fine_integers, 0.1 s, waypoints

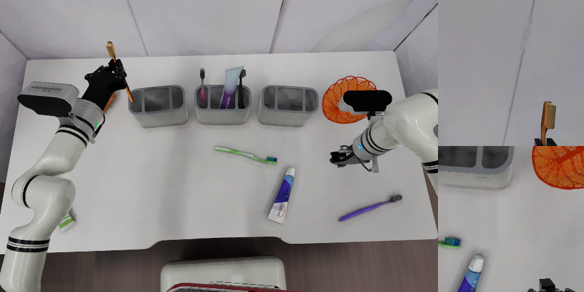R 342 -297 112, 1 1 -100, 0 -100 -1, 0. L 541 244 261, 93 -21 -30, -17 -97 17, 8. Camera 151 21 877, 30 -1 -95, -2 -100 1
34227,-29659,11176,-31358,-54,-89,0,54079,24360,26057,23542,-516,16971,814

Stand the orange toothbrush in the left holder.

34252,-29659,11187,-31357,-59,-93,0,54074,24155,24526,23569,-566,16913,0
